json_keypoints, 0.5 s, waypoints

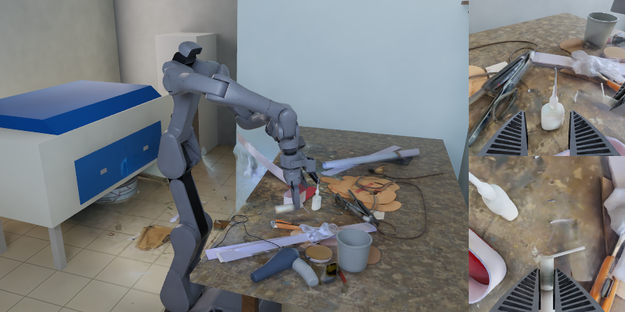R 450 -217 58, 13 6 -99, 46 -89 0, 18. L 479 -68 104, 66 -44 -61, -55 -83 0, 60. Base. Camera 793 -1761 848, -35 87 -34, 93 37 0
{"right": {"points": [433.8, -224.1, 176.2, 440.9, -199.6, 57.4, 458.3, -233.5, 57.6]}, "left": {"points": [399.1, -15.0, 176.8, 456.3, -101.1, 103.9, 500.8, -34.2, 104.0]}, "base": [0.0, 0.0, 0.000]}

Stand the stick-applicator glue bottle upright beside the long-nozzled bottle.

{"right": {"points": [417.0, -229.4, 194.3, 459.3, -191.4, 87.4, 473.7, -219.7, 87.8]}, "left": {"points": [389.4, -2.5, 187.5, 445.9, -89.2, 114.2, 491.5, -20.8, 114.5]}, "base": [0.0, -0.1, 0.000]}
